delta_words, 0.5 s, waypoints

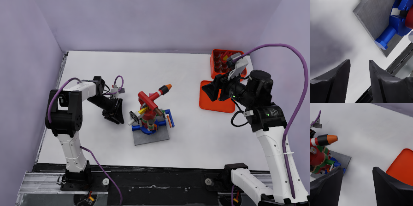R 207 628 451, -54 32 78, 84 16 52, 45. L -165 930 450, 64 76 -11, 71 -64 -28, 29. Camera 965, 0 86 51, 100 0 0

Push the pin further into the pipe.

R away 1 tipaway 0 close 1 L right 2 up 8 near 2 tipaway 23 cw 16 tipright 14 close 1
